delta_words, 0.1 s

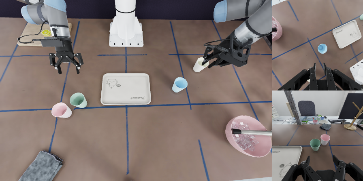R -323 548 332, 3 71 -70, -100 -1 -5, 88. L 370 459 354, -11 99 7, -90 -13 42, 32. Camera 704, 4 91 41, 100 -5 0

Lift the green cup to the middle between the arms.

R right 27 down 32 near 28 tipnear 2 tipright 1 L left 62 up 6 near 3 cw 2 tipleft 1 close 1
